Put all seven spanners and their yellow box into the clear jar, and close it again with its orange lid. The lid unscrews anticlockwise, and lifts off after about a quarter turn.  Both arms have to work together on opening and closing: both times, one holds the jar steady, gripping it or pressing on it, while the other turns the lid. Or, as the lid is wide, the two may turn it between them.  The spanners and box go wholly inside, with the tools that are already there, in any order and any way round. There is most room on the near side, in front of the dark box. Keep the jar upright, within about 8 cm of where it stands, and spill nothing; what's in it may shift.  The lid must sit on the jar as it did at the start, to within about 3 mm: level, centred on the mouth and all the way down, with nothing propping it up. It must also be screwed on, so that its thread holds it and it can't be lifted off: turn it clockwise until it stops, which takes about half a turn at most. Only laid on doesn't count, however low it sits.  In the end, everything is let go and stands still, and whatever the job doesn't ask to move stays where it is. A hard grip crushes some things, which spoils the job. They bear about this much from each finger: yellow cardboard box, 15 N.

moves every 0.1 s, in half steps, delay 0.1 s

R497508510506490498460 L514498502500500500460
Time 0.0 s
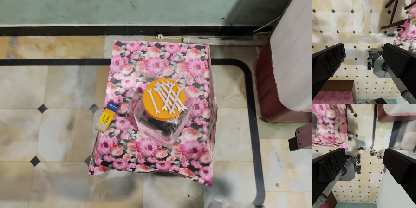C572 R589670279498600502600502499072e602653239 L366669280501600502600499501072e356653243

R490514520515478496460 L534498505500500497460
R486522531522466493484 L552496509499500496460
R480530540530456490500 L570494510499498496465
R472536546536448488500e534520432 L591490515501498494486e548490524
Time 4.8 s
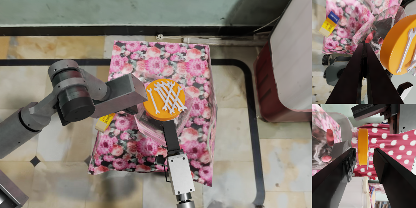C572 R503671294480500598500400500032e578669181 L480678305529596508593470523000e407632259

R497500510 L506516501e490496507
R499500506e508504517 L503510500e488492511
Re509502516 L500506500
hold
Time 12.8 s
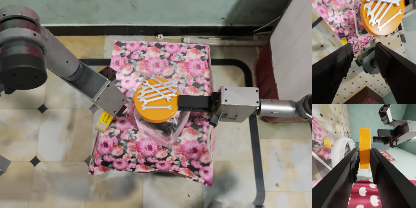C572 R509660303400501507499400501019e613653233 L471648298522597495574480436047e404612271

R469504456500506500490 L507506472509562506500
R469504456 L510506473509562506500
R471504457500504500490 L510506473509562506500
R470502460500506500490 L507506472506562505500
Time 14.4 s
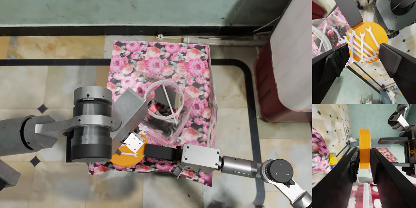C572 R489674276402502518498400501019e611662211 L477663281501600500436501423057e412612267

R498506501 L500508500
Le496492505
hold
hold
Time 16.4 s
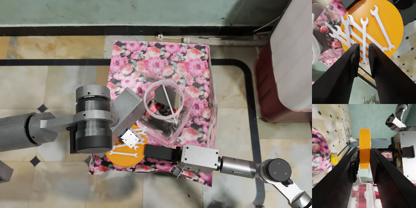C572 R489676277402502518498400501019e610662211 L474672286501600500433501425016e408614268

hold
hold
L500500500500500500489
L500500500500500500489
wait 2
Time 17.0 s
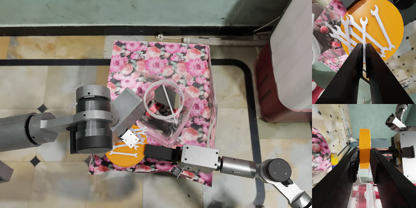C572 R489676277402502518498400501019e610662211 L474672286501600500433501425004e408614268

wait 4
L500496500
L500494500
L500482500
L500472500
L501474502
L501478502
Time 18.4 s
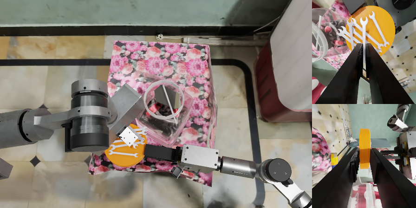C572 R489676277402502518498400501020e610662211 L474667286500600501433501426004e408611269

L506496505502494496500
L511492512502490493500
L521486522506480485500
L531480532509468478500
L537478540510462473500
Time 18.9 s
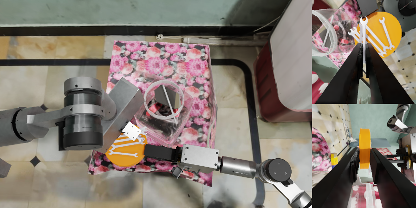C572 R489676277402502518498400501020e610662211 L478664289508600505444509418004e406612270

L542478543510460470500
L545486547510458470500
L546494548510458470500
L550504550512458469500
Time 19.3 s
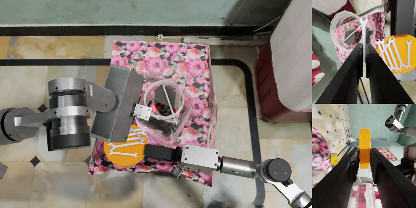C572 R489676277402502518498400501020e610662211 L488660299527594519476525406005e403615270

L550512550510460470500
L543514545509464476500
L539512538509466478500
L529510528507476482500
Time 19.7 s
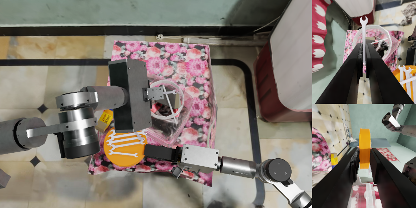C572 R489676277402502518498400501020e610662211 L497661311539584537513534407005e403621267

L518508517504486489500
L508504507502494496500
hold
hold
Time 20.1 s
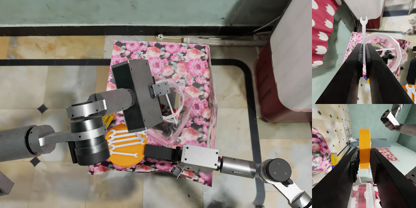C572 R489676277402502518498400501019e610662211 L501662314541580543524536410005e404624265

hold
L500510500
L500522500
L498534501501504502500
L496544501502506503500
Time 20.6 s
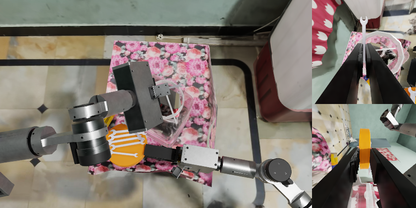C572 R489676277402502518498400501019e610662211 L501665314542580543523536410005e404626264

L492544503505510506500
L491538504506514508500
L492532503506518511500
L495530504506522515500
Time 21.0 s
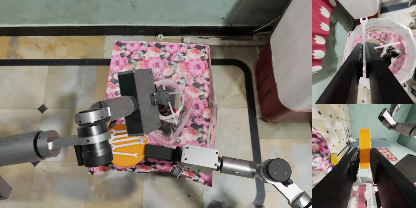C572 R489676277402502518498400501019e610662211 L501674314542581542512540409005e403628263

L499526506507524520500
L499522506507524522500
L500518510505524526500
L506516508504524529500
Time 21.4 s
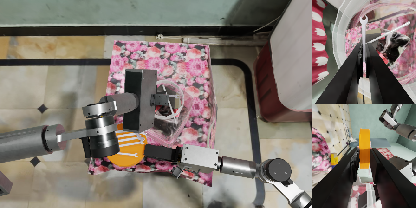C572 R489676277402502518498400501019e610662211 L499680316535585538489545411005e406625264

L510512510503520528500
L512512509501518524500
L509510506499512516500
L508508504497506510500
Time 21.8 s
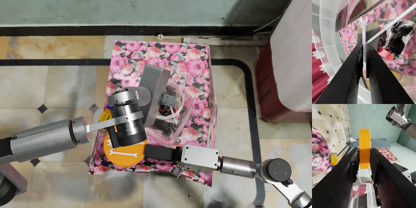C572 R489676277402502518498400501019e610662211 L500683318524591535467541415005e418617261

L507506502e524476492
L507502500498498501500e510482500
hold
hold
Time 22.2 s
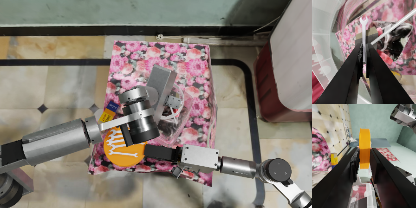C572 R489676277402502518498400501019e610662211 L503685317521592532464538415005e424613259

hold
hold
L500500500500500500506
L500500500500500500506
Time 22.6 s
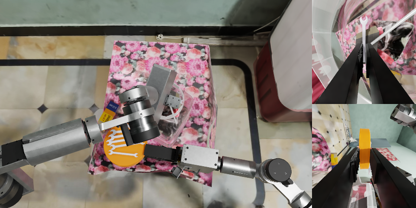C572 R489676277402502518498400501019e610662211 L503685317521592533464538415006e424613259

hold
hold
hold
hold
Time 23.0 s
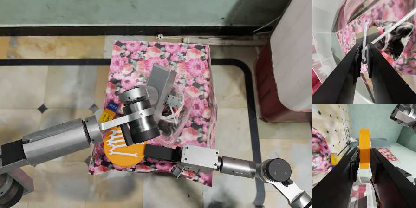C572 R489676277402502518498400501019e610662211 L503685317521592533464538415010e424613259

L499494498
L499486496
L501470492
L500460487
L499446488
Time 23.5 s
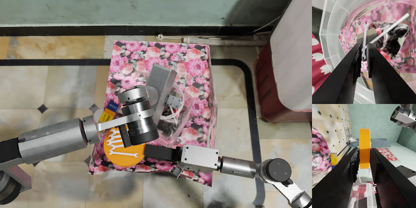C572 R489676277402502518498400501019e610662211 L503681316521592533464538415010e423611261

L499438488
L492432483498502501500
L485430476495506504500e479456526
L471444457489514508540e478458524
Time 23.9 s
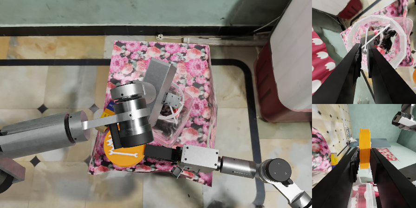C572 R489676277402502518498400501019e610662211 L501667312520593531463537415010e419606264

L457460442482520516540
L448482427476526521520
L443494417474530525506
L450504430476526521500
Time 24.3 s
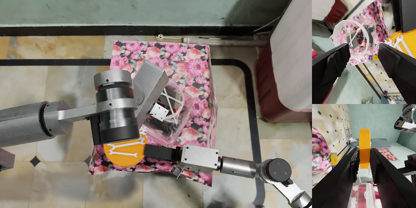C572 R489676277402502518498400501019e610662211 L491661298510598514445518418055e416600268

L460508443480520517500
L476518465490512510500
L490526483494506505500
L494522492
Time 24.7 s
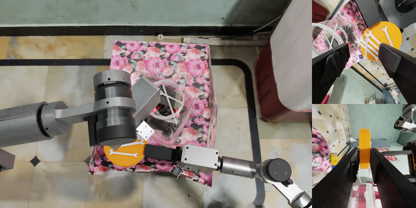C572 R489676277402502518498400501019e610662211 L483663288500600502434501425056e416600268

L500514497
L500508500
hold
hold
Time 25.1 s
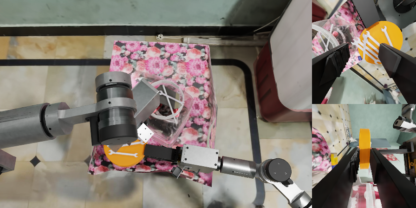C572 R489676277402502518498400501019e610662211 L482666287500600500434500425056e416602268

hold
hold
L500502500500502500460
L500504500500502500460
L500508500500502500484
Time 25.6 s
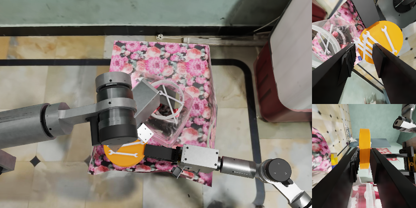C572 R489676277402502518498400501019e610662211 L482666287500600500433500425025e416602268

L499512498
L499514498500504500500
L499514498500506500500
L500514497
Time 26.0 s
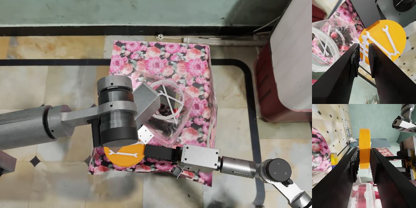C572 R489676277402502518498400501019e610662211 L483669287500600500432500427016e415603267

L500516500500504500500
L500516500
L499514498
L499508498e497492502
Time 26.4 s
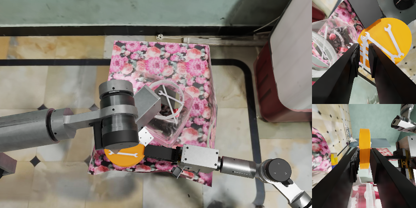C572 R489676277402502518498400501019e610662211 L483672287500600500430500429016e415605267

L500506500e498490504
hold
hold
hold
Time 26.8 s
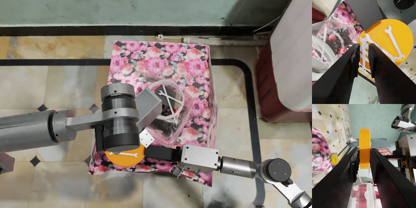C572 R489676277402502518498400502019e610662211 L483673286500600500429500429016e415604267

hold
L500500500500500500490
L500500500500500500490
hold
hold
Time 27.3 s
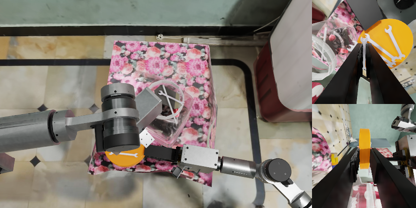C572 R489676277402502518498400501019e610662211 L483673286500600500429500429005e415604267

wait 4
L500498500
L500494500
L500482500
L500470500
L501472502
L501478502
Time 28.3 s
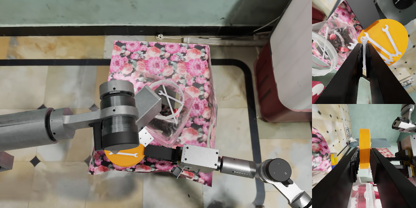C572 R489676277402502518498400501019e610662211 L483669287500600500429500429005e415602268

L501488502
L502496499
hold
hold
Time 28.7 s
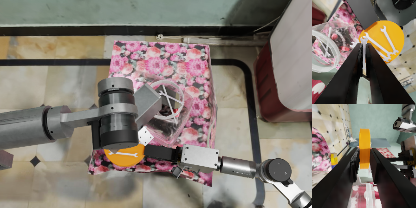C572 R489676277402502518498400501019e610662211 L483667287500600501429500429005e415601268

L505494506502492496500
L511490512503486490500
L520484523504476482500
L527478532506466475500
L533476540508458471500
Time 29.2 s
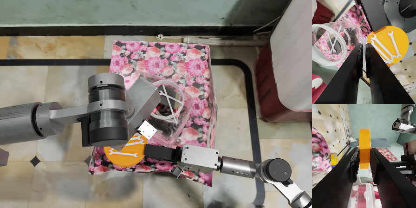C572 R489676277402502518498400501019e610662211 L486664290510599504441509420005e412601270

L535478544510454470500
L539488546509454468500
L540496547509454468500
L541506549509454468500
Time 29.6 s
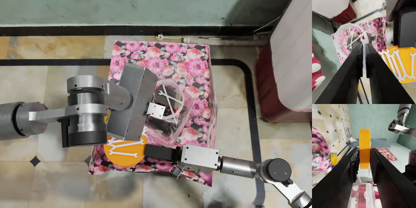C572 R489676277402502518498400501019e610662211 L495661300529594518477525406005e405605272

L544512549509456468500
L538520544510460473500
L532526539508466477500
L516538531508482487500
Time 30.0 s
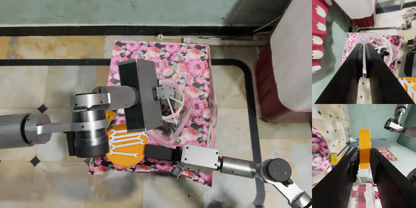C572 R489676277402502518498400501019e610662211 L503662312541583536516533407005e403613270

L506548518508498494500e495542484
L498550511506514505500e496530488
L495550504505526514500
L496540505504534519500
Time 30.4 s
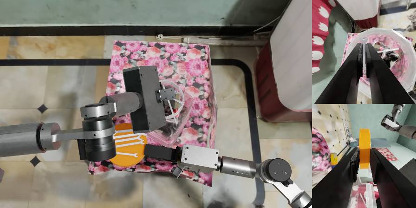C572 R489676277402502518498400501019e610662211 L504673315543581540513538408005e404619268

L499534506505540526500
L505526506505542526500
L506522505504544525500
L505518506506536521500
